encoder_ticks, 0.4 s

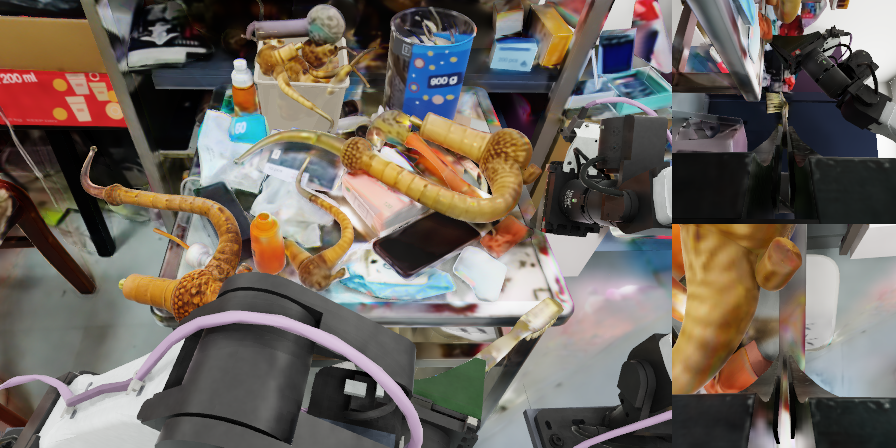R joints -5 83 24 17 -8 3, 325 -292 19, 75 7 -66, -2 -99 -14, 4. L joints -103 135 40 89 -80 -96, 72 -120 50, 92 -39 -1, 1 0 100, 4. Camera -159 51 550, 67 -4 -74, -4 -100 2
1994,2991,2327,2238,1958,2087,4,880,3586,2505,3064,1138,961,4

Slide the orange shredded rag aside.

1994,2994,2325,2252,1959,2089,5,880,3586,2505,3064,1138,961,0
